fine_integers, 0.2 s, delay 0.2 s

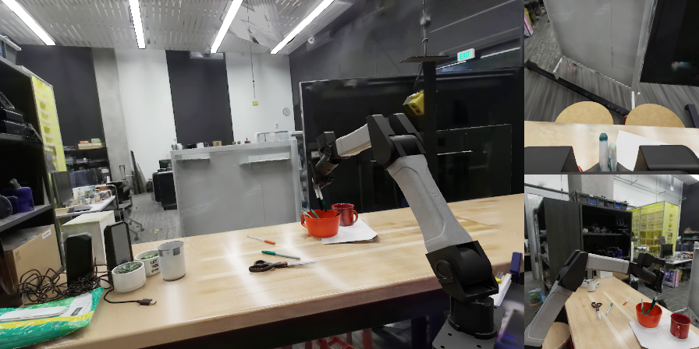R 549 -282 177, 79 -41 -46, -46 -89 0, 16. Camera -109 558 359, 76 -64 -11, -65 -76 -8
54950,-28164,17652,24205,-5936,14733,1557

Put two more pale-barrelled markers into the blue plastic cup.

55042,-28323,21612,23397,-5766,15651,964
